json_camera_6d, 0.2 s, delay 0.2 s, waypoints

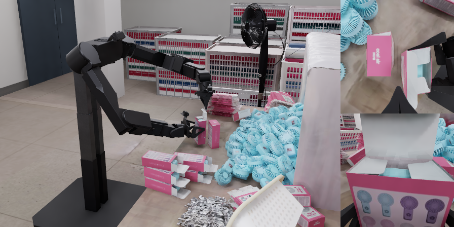R 162 76 2003, 93 -12 36, 38 32 -87, 78. L 198 -34 1992, 7 100 -6, -98 6 -19, 0. Camera 866, 0 -94 -34
{"right": {"position": [0.162, 0.076, 2.003], "rotation": [0.013, -0.939, -0.343, 0.375, 0.323, -0.869], "gripper": 0.078}, "left": {"position": [0.198, -0.034, 1.992], "rotation": [0.186, -0.077, -0.979, -0.980, 0.061, -0.191], "gripper": 0.000}}

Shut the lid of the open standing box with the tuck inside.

{"right": {"position": [0.162, 0.074, 2.005], "rotation": [0.006, -0.941, -0.339, 0.369, 0.318, -0.873], "gripper": 0.075}, "left": {"position": [0.174, -0.014, 1.992], "rotation": [0.198, -0.074, -0.977, -0.977, 0.065, -0.203], "gripper": 0.000}}
